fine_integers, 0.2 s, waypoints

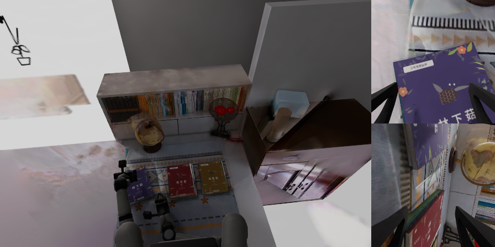R 389 125 69, 91 22 -36, 36 8 93, 60. L 554 332 86, 66 -1 -75, 4 -100 5, 90. Camera -113 -13 1204, 70 -4 -71, -8 -100 -3
38900,12549,6925,13316,16786,11543,6032,55396,33168,8583,29043,855,10956,8991

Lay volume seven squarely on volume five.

40147,15416,5676,12949,16932,11857,6016,56633,34925,7345,29238,2522,11247,8938
